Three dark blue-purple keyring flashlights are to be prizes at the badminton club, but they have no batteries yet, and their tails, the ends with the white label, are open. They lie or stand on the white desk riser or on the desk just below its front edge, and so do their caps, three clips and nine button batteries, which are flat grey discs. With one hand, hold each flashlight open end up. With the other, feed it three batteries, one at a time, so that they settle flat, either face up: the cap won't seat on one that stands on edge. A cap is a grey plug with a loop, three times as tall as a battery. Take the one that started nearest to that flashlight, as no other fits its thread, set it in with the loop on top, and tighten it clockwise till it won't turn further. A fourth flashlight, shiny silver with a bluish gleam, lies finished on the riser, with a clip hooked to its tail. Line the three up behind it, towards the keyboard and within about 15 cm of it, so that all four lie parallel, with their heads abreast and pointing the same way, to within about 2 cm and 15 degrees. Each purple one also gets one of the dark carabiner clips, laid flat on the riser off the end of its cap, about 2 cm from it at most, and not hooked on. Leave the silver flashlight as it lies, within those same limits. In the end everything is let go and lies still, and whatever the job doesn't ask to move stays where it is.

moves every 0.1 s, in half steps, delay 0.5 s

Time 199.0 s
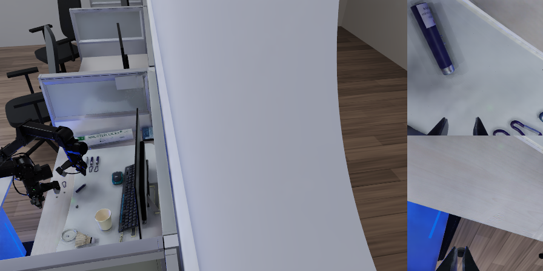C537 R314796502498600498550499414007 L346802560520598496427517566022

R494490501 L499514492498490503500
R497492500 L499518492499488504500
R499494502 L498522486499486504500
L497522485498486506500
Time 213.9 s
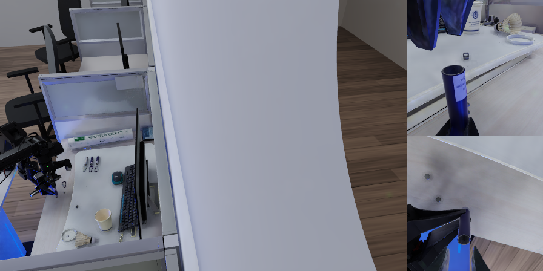C537 R317794538500600500550500413020 L316811539580509441441497419011

R494510505 L483498542502500501490
R494512505498496503500 L481498538503502502490
R491512508498494503500 L476498555
R490512510499494502500 L475504562504500505490
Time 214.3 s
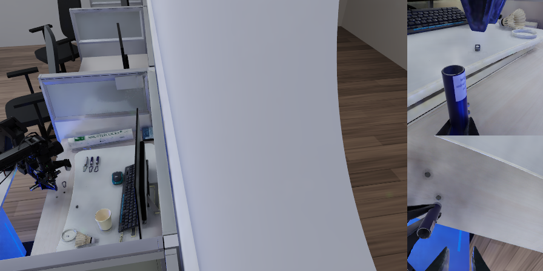C537 R316795538499600500550500414020 L313810550581512442442497418011

R487514513499492502500 L477502553505502504490
R488518516499490502500 L476502547505504504490
R489534514499488502500 L484506528504504505490
R490550513498486503500 L492506507
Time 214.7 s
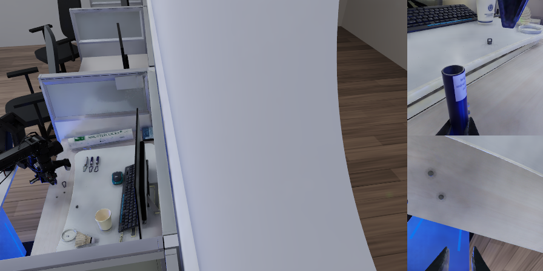C537 R315796539499600499552500414020 L309810561581514443443497418011

R493558512499484502500 L496506499
R493558515502482501500 L497506500
R492562517502480501500 L498506499
R492562517503480500500 L498506499
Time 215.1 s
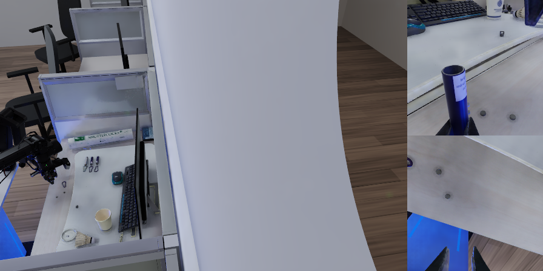C537 R312798542499600499556500417020 L306809571581516443443497418011

R491560518502480501500 L497504500
R491556518502482501500 L499504502
R493536512502488501500
R492534507500490503500
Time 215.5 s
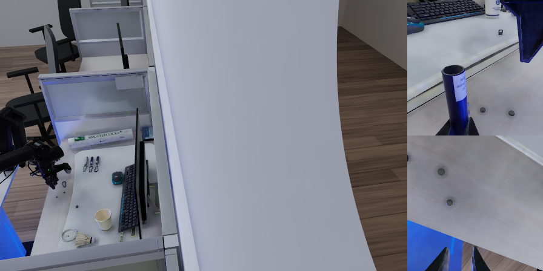C537 R311809543498600498564500423020 L305809570580516442442497419011

R492534507500492503500
R492532507499492502500
R494530505
R496528502
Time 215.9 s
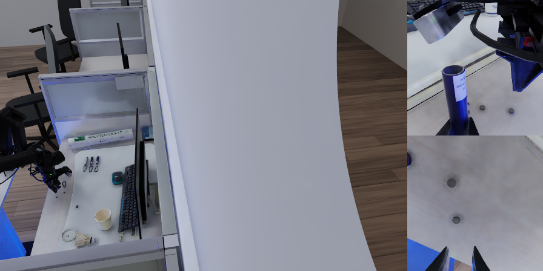C537 R309818546498600498571500430020 L305810570580517442442497419011

R498528499
R498522499
R498522499
R498522499
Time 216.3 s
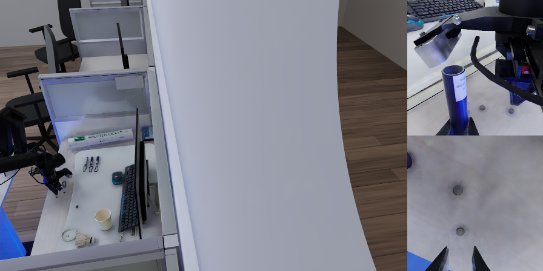C537 R309822547498600499574500433020 L305810570580517442442497419011

R497520498
R497518498
R498516499
R498514499
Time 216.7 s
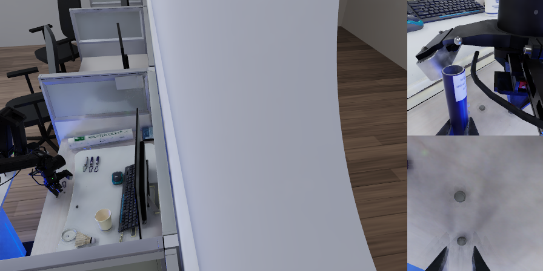C537 R308825547499600499574500433020 L305810570580517442442497419011

R498512496
R498510496
R498508496
R498508499
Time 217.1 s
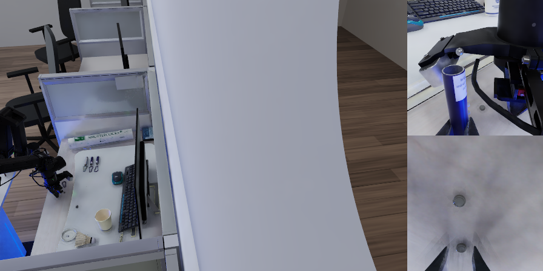C537 R308827547499600499574500433020 L305810570580517442442497419011

R498508499
R498506499
R498504499
R498504499
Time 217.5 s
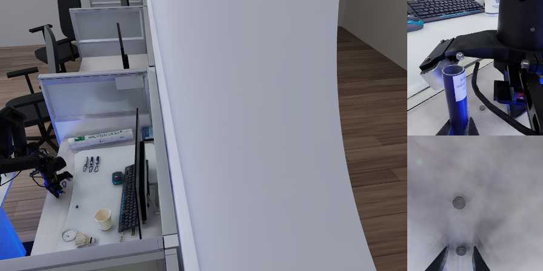C537 R308828547498600499574500433020 L305810570580517442442497419011

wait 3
R498502499500500503480
R498502499499500502480
R500500497500500500492
R501500496498502499494
R501502496498502499494
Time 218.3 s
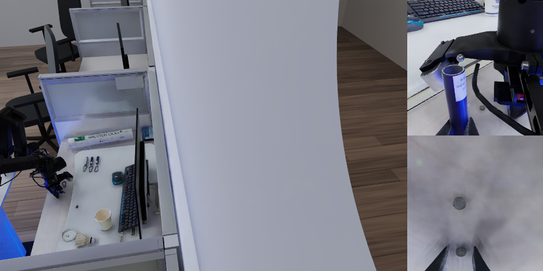C537 R308828547498600499575500433020 L305810570580517442442497419011

R501500496498500499494
R501488498
R501478496
R502450494
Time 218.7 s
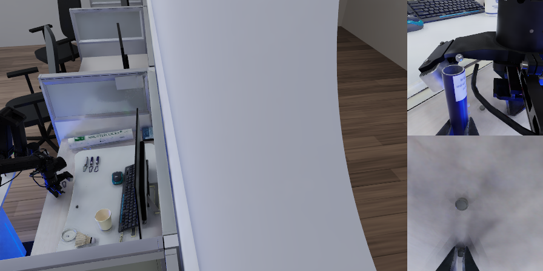C537 R308828547497600499575501433007 L305810570580517442442497419011

R506426495
R511410489
R513408483
R511416479
R511418479 L507500478500500497490
R511414479 L517500455
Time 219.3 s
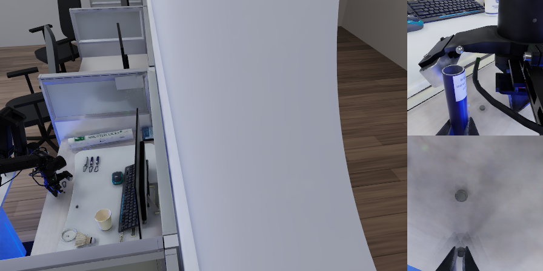C537 R308823547496600498575501433007 L305810570580517442442497419011

R510426480 L519498459498498496490
R508448476 L522498454495496496490
R509462474 L527498442494496495490
R513464477 L529494439495496494490
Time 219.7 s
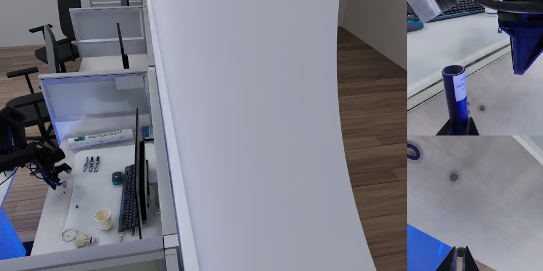C537 R311808544497600498574501433007 L305810569579517442441497419011

R513474480 L528496443495494494490
R510488480 L526498447495494496490
R511492483 L521498453495496496490
R509488489 L515498471
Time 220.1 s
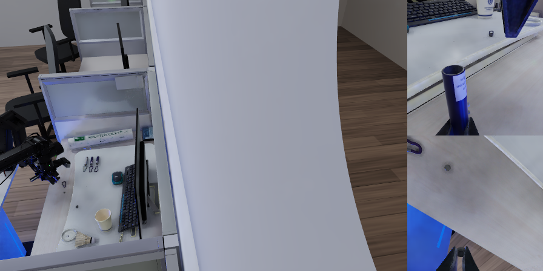C537 R313798541497600498574501433007 L309811557579515440440498420011

R504486495 L513500477
R500486497 L513500477498496499490
R500486497 L510502477
R501486498 L508502483
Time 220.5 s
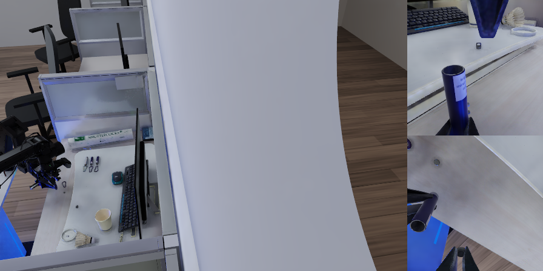C537 R316797538496600497574501433007 L314810546580510441441498420011

R500484500 L509500489498498499490
R500488500 L506502489
R500494500 L507500488
L507496485
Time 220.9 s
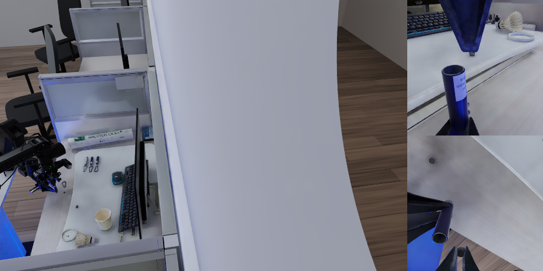C537 R316797537496600497574501433007 L316811541580509441441498419011

L507500488497498500490
L505502494
hold
hold
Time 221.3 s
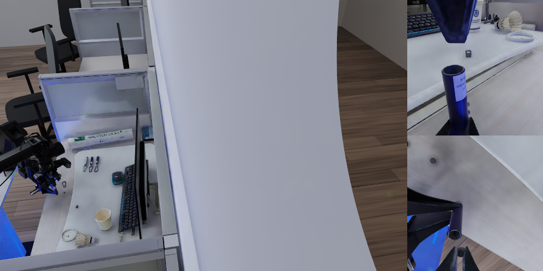C537 R316795537497600498574501433007 L317810539580508441441498419011

hold
R501506498
R502512497
R505514496
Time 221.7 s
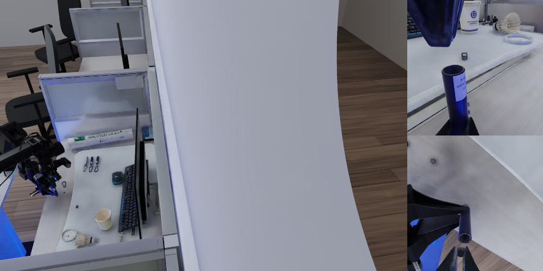C537 R316795537497600498575501433007 L318811537580508441441498419011

R507510498
R506508499
R503510500
R501506498
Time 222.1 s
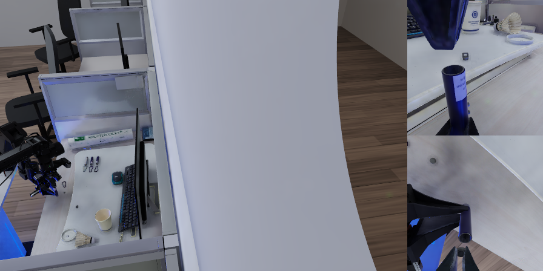C537 R316796537497600498575501433007 L318811537581508442442498419011

hold
hold
hold
hold
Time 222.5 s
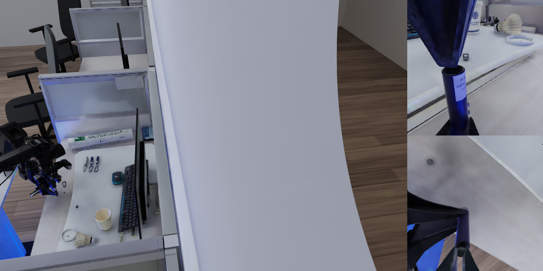C537 R316798537497600498574501433007 L318811537581508442442497419011

hold
R501502498500500500515
R500500500500500500515
R500500500500500500510
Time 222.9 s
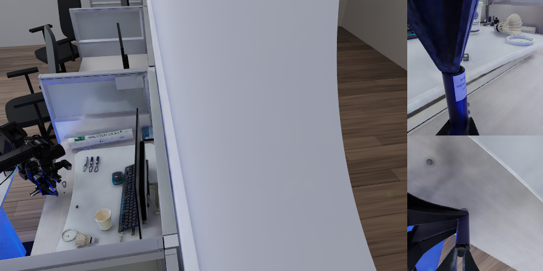C537 R317798537497600498574501433007 L318811537581508442442497419011

hold
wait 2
R500488500
R500476500
R499484512 L489498484503492502490
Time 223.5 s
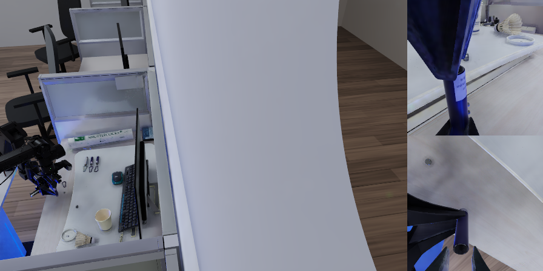C537 R317799537497600498575501433020 L318811537581508442442497419011

R496504522498496503500 L479496469505484506490
R493518532498492503500 L473498459506478509490
R491518538499490502500 L476502462506474512490
R494538538499488502500 L479506471507476510490
R494562534496486505500 L483506477506478509490
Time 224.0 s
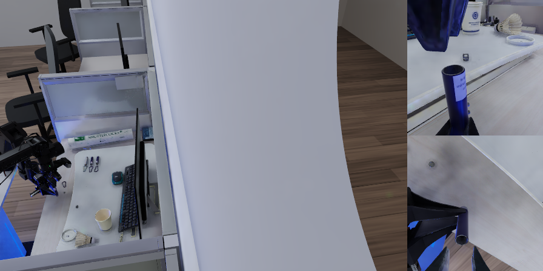C537 R318794538499600500575501433020 L317811536582508443443498418011

R497578533496484505500 L493504492504486505490
R497580533498484503500 L500502500503494502490
R496556525499488502500 L504498505
R496554525500488500500 L502498504
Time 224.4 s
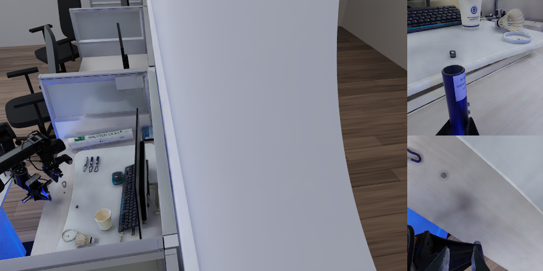C537 R317797544499600500578501438020 L311810527588515454454498411011

R499560524500486500500 L503498502
R499554522499490502500 L503498502
R497548518499492502500
R498540516500492500500
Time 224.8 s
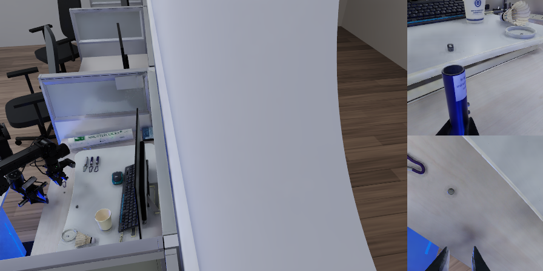C537 R316810549497600498584501445020 L310811526590517459459499409011

R498538516500492500500
R496538509
R495534504
R497528500
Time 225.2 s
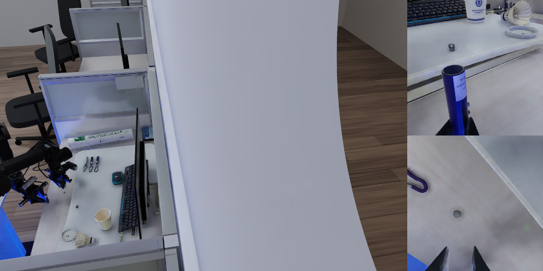C537 R316818553497600498587501450020 L310811526590517460459499409011

R497524500
R499522502
R499522502
R497522500
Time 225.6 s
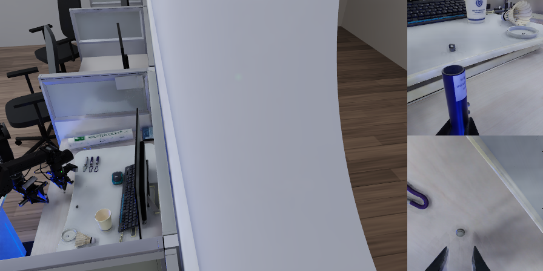C537 R316823554498600498588501453020 L311811526590517460459499409011

R497520498
R497518500
R497514500
R498512499
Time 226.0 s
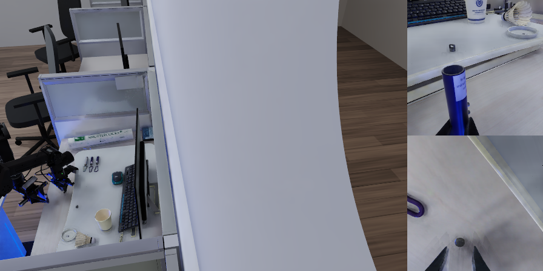C537 R316826555498600499588501453020 L311811526590517460459499409011

R497512498
R497510498
R498510499
R498508499
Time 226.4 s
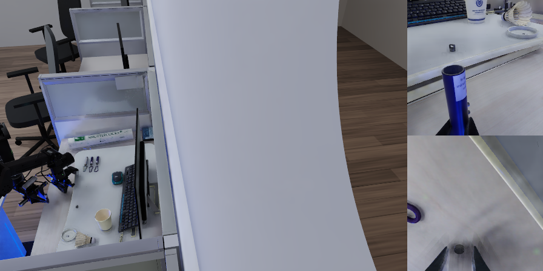C537 R316827555498600499588501453020 L311811526590517460459499409011

R498508499
R497506500
R497506500
R500504500
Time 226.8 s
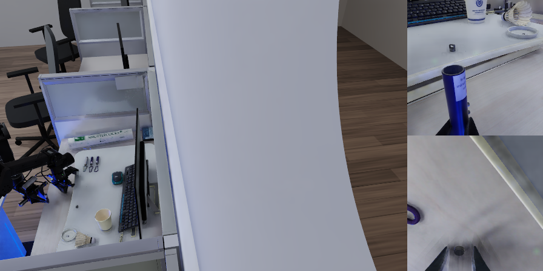C537 R316828555498600498588501453020 L311811526590517460459499409011

R500504500
R499504502
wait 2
R500504500500500500480
R500502500500500500480
R498504499499500502492
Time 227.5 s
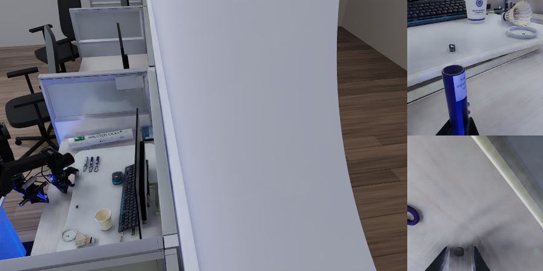C537 R316828554498600498588501453020 L311811526590517460459499409011

R498504499499500502494
R498502499500500500494
R498502499500500500494
R498490499
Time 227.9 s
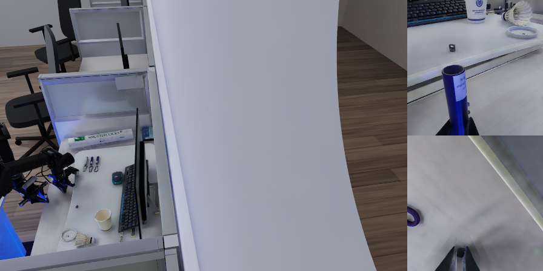C537 R316828555498600498588501453007 L311811526590517460459499409011

R498478499
R498452493499502502494
R499426489500504500494
R499438489
